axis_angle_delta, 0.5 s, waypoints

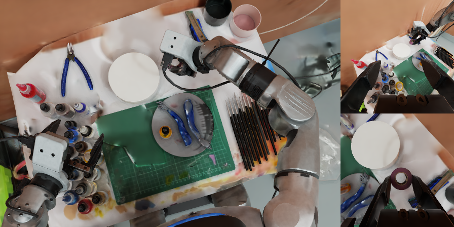R 382 -70 60, 31 45 -84, 81 -58 -1, 40. L 256 159 212, 70 -52 -49, -58 -81 3, 82. Camera 140 13 866, 15 -4 -99, -28 -96 0

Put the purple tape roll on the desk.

right position: 0.0 -0.6 -2.4; rotation: -0.97 0.25 0.04 1.0; gripper: 2.9
left position: 0.9 -2.6 -0.8; rotation: -0.17 -0.63 -0.76 4.0
